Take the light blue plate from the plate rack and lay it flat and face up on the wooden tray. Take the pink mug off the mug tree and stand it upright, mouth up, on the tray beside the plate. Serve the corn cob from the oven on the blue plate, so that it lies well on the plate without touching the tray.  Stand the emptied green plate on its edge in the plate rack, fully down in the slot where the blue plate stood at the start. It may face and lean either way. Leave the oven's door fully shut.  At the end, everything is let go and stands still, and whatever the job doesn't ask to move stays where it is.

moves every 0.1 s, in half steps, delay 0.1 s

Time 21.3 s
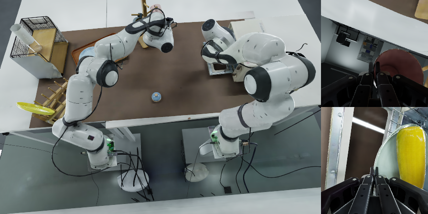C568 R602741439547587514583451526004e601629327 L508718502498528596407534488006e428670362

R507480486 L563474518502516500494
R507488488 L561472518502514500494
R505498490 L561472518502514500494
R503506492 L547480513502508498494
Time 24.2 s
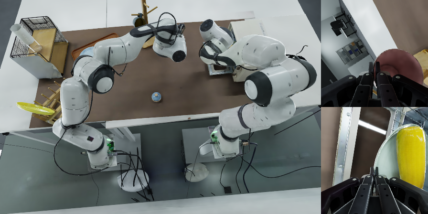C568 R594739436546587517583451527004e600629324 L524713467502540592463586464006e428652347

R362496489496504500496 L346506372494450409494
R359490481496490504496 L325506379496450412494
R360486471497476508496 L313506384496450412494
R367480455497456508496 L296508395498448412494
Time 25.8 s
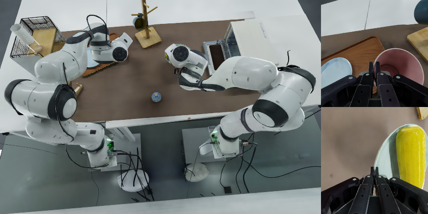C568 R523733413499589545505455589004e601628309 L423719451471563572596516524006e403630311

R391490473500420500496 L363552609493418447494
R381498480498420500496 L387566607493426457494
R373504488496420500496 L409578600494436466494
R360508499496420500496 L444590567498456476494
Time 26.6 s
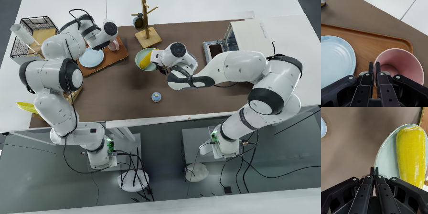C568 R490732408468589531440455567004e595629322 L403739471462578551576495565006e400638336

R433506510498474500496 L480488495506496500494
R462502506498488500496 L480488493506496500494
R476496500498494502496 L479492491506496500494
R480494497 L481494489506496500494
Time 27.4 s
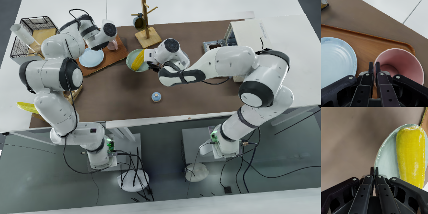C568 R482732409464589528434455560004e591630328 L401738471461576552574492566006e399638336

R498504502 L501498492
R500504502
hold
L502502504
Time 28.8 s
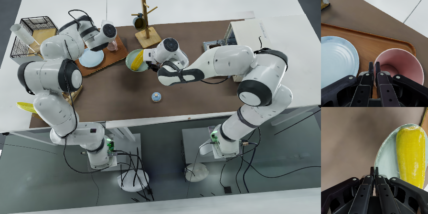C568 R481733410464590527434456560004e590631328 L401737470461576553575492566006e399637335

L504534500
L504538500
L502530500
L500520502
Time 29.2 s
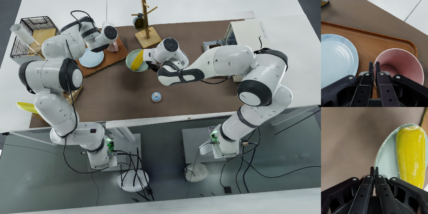C568 R481733410464590527434456560004e590631328 L401741470461576552574493566006e400638336

L500510502498500500520
L500504502500500500520
L502504502500500500520
L502502502500500500508
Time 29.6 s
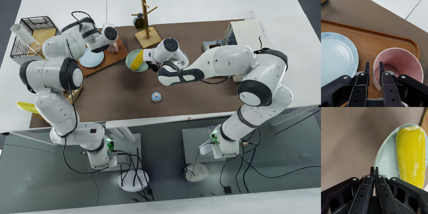C568 R481733410464590527434456560004e590631328 L401742470461576552574493566026e400638337

L502478502
L500452502
L504422494
L509398481
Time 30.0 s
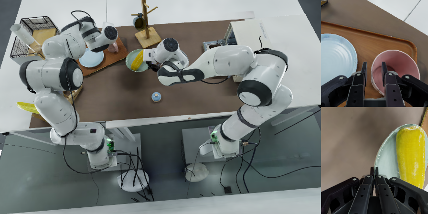C568 R481733410464590527434456560004e590631328 L402738471461575554574491566026e400637335

L531384454490510499500
L553380429484518497500
L574404411472538492512
L562440414474536492512
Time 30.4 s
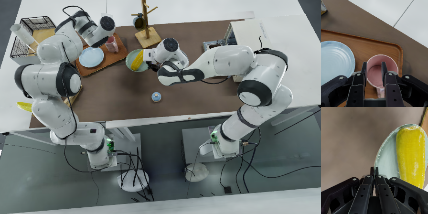C568 R481733410464590527434456560004e590631328 L409721468469579553580491560026e400634327

L564464410469548490511
L551486425475540490500
L567488422469552488509
L558490436475542488509
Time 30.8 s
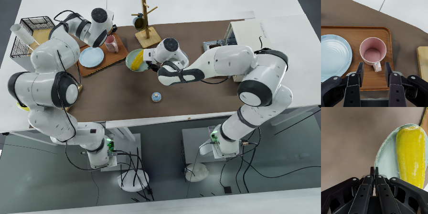C568 R481733410464590527434456560004e590631328 L418716460485586548591492542038e401631317

L579480421467556486509
L596470408459570481509
L615458397453584477509
L625446400454590473518
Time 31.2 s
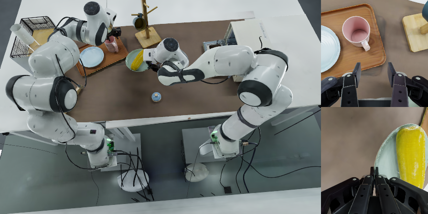C568 R481733410464590527434456560004e590631328 L430713449506594532599489513055e402630314

L628444404452592471510
L634456406452592469515
L640470413452592467506
L626518438464572472510
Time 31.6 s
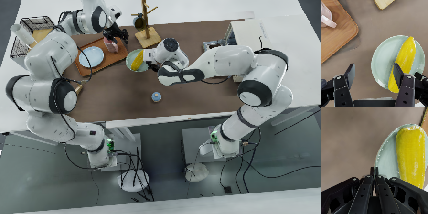C568 R482733410465590527434456560004e590631328 L447705432526597501593476474071e402630315

L613560457473554478500
L590586472483532485500
L574592475489520487500
L551558483495512488500
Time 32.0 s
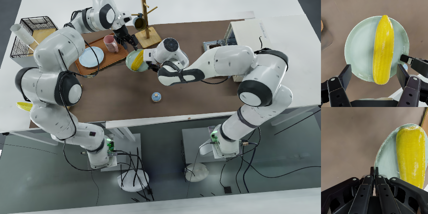C568 R482733410465590527434456560004e590631328 L459716427529595485586467460075e404632323

L533528486497508490500
L521504487499506490500
L519494489501506490500
L519494489501506490500
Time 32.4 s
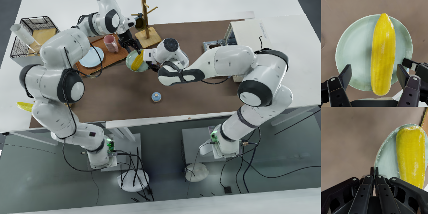C568 R482733410465590527434456560004e590631328 L461721427529594484585467459075e405633326

L519494489501506490500
L515494489501504492500
L509496491
L503498492
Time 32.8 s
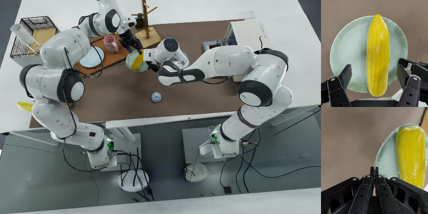C568 R482733410465590527434456560004e590631328 L464720426532593483583463457075e405633326

L496498494
L494498496
L496498498
hold
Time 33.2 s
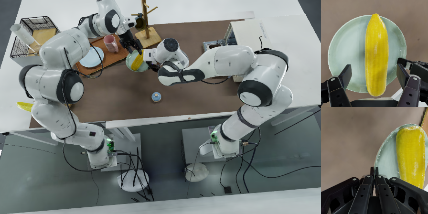C568 R482733410465590527434456560004e590631328 L463720425533593483582463457075e405633325

hold
hold
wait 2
L508518499
L514536493500502500500
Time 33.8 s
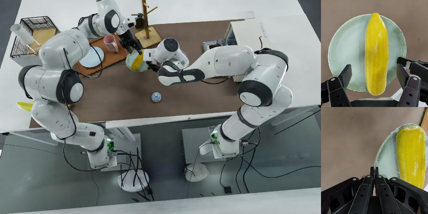C568 R482733410465590527434456560004e590631328 L464720425533593483582463457075e405633324

L521550491
L523556489498504500500
L523556491
L522552495
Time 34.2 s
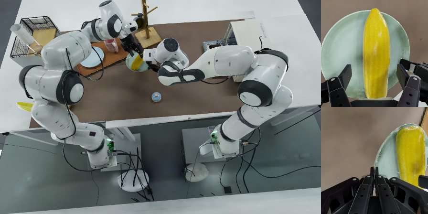C568 R482733410465590527434456560004e590631328 L466726423533593483582463456075e405633325

L520538503
L516526505
L513514509
L513510509
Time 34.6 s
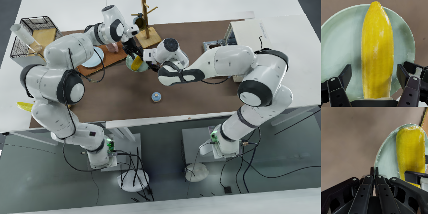C568 R482733410465590527434456560004e590631328 L466730422533593483582463456075e406633325

L513508509500502500460
L513508509500502500460
L511508509498502500460
L507506508498502500460
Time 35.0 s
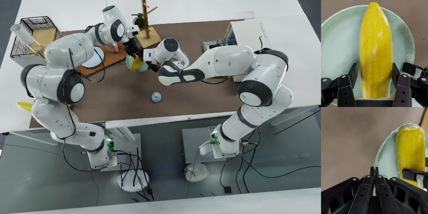C568 R482733410465590527434456561004e590631328 L468731422533593483582463456048e406634326

L501504510498500500460
R496496500 L499502510500500500460
R494494498 L497500508500500500460
R492494497 L496500506
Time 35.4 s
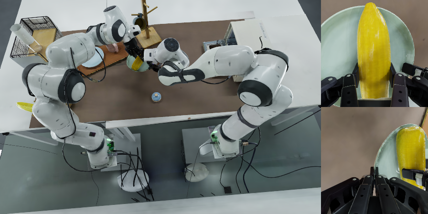C568 R482734410465590527434456561004e590631328 L469731423533593483582463456047e406634327

R492496497 L496500502
R494496496
R494496496
R494496496 L496472502
R494496498 L494444504
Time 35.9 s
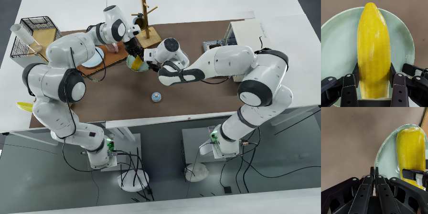C568 R482733410465590527434456561004e590631328 L468731423533593482582463456047e406634327

R496498498 L479412509
L465390510
R508508505 L419408517
R511512509 L374434522
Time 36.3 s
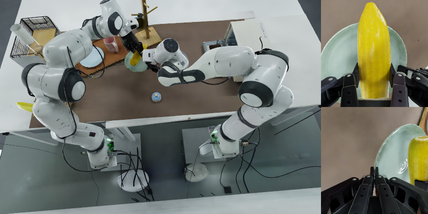C568 R480732409463589527434454559004e590630327 L465720427534592482581461456047e405634327

R511512509 L338466528
R510512507 L320486529
R508512503 L322496529
R504510500 L328498531
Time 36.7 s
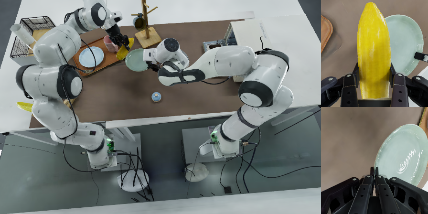C568 R482732410464589527434455560004e590630328 L440717434535592483581462456047e401634329

R500508500 L333500535
R498506500 L337502540
R498504502 L337502542
R498502502 L337502544
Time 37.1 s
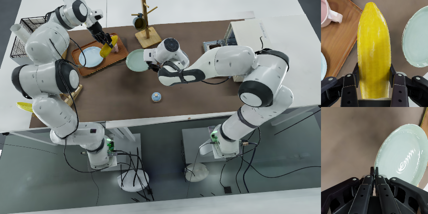C568 R482733409465590527434456560004e590631328 L414719441534593484582462456047e396637334

L335504546
L335506548
L347524544
L357542541
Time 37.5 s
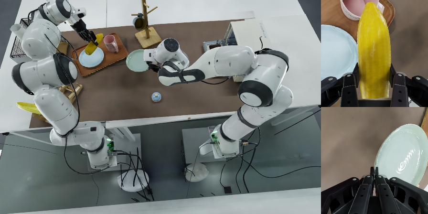C568 R482733409465590527434456560004e590631328 L388722448534593484582463456047e390642343

L394568529
L425586519
L459598509
R496498502 L480604507
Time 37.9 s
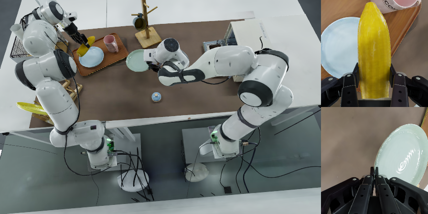C568 R482733410465590527434456560004e590631328 L375737452534592482581461456047e385649351

R496498502 L490594499
R496498502 L496586494
L501550488
L505516488
